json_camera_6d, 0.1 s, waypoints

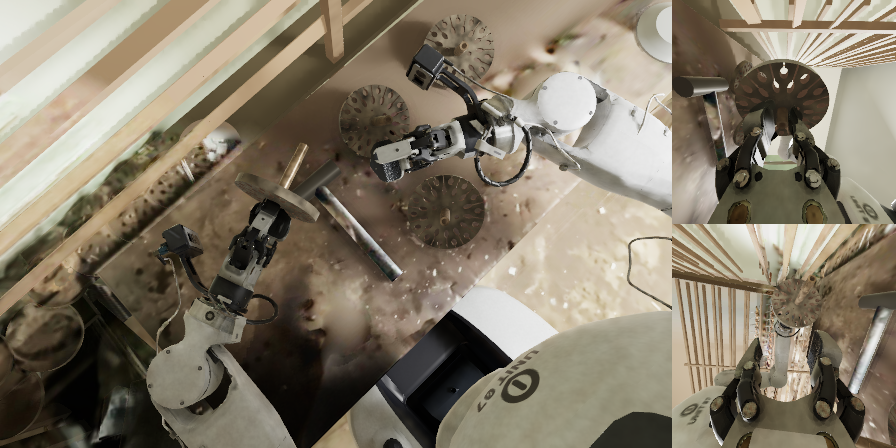R 56 -87 662, -97 26 0, 1 1 100, 66. L -91 -19 690, 42 -89 17, -6 -21 -98, 16. Camera 849, -5 -19 -98
{"right": {"position": [0.056, -0.087, 0.662], "rotation": [-0.256, -0.966, 0.015, 0.007, 0.014, 1.000], "gripper": 0.066}, "left": {"position": [-0.091, -0.019, 0.690], "rotation": [-0.906, -0.401, 0.139, -0.056, -0.211, -0.976], "gripper": 0.016}}

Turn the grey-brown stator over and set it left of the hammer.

{"right": {"position": [0.108, -0.076, 0.689], "rotation": [-0.279, -0.939, -0.199, 0.043, -0.219, 0.975], "gripper": 0.066}, "left": {"position": [-0.115, -0.014, 0.693], "rotation": [-0.923, -0.361, 0.133, -0.035, -0.264, -0.964], "gripper": 0.000}}
